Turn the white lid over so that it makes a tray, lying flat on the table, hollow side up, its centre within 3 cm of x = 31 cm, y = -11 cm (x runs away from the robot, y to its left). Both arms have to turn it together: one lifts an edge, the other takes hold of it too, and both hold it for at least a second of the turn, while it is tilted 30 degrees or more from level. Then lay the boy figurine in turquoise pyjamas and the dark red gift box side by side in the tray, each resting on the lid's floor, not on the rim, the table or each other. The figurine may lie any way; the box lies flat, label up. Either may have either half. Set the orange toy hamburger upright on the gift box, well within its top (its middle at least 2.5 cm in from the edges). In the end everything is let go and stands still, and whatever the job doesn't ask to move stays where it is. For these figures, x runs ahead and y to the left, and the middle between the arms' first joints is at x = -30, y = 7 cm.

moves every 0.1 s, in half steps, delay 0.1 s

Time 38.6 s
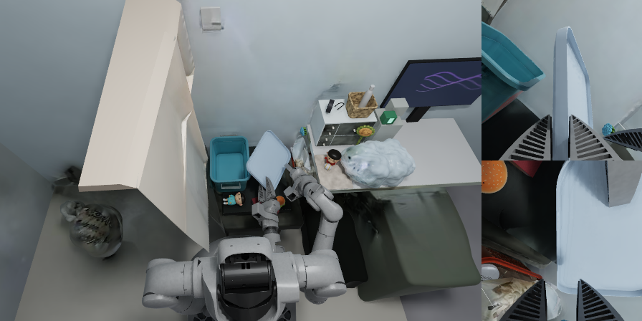C557 R563796431484563576431438537042e562777301 L532797416495507600572431509022e470774293

R496508504497498506500 L501502501497502494490
R497504506497498506500 L501500501499502493490
R500502506e530498499 Le493502515
R497498506e526498495 L504500499e494500517
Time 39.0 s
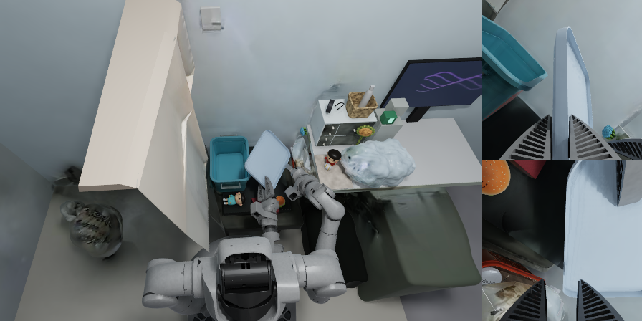C557 R563798432482565574432437538042e566777301 L532797416495509599569429510022e469774293

R493500501 L497498503
R490498501
R490498501
R490498501
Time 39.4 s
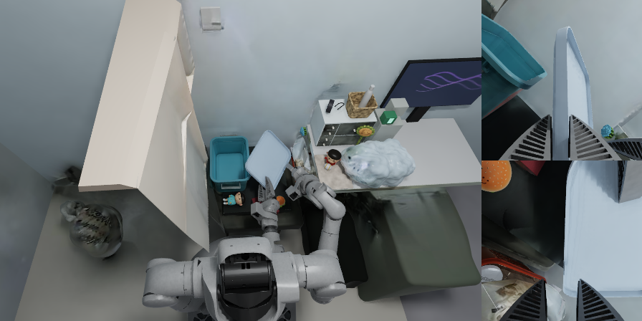C557 R564798432482565574432438538042e569777301 L532797416496509600569428509022e468774295

R493498501
R496498501
hold
hold
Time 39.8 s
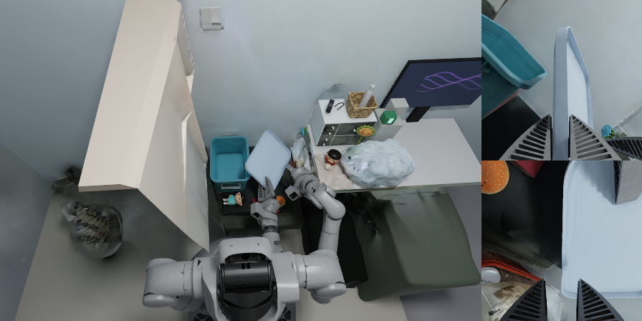C557 R563798432481565574432437538042e569777301 L532797416495509600569428509022e468774295

hold
R494506503
R489514503497498500500
R489522503496500498496
R490518504e511500495
R493516504e517500492
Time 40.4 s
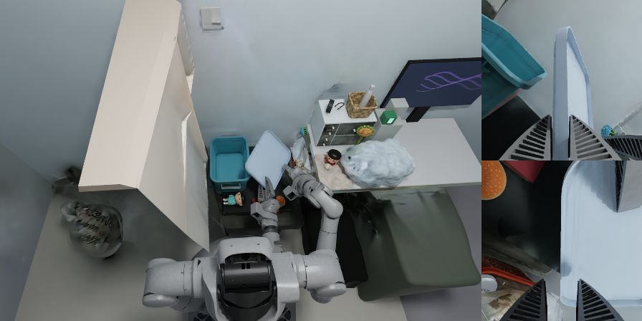C557 R560800433480566573432437538040e568777301 L532797416496509600569428509022e468774295

R503514500497500497500
R500514500
R496510501
R496510501
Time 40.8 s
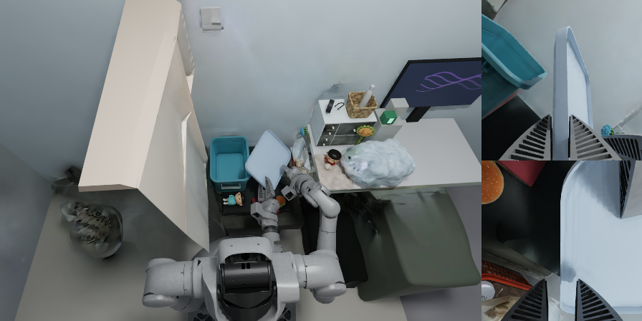C557 R559802433480566572432438538039e570777300 L532797416496509600569428509022e468774295

R496510501497500500500e514498498
R497512500e520498498
R503508500
R501504499499500499462
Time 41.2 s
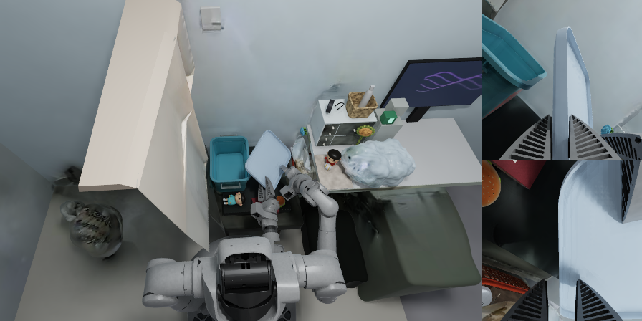C557 R557804434480567571432438539039e572777300 L532797416496509600569428509022e468774295

R501502499500500500462
R503502500500500500481
hold
hold
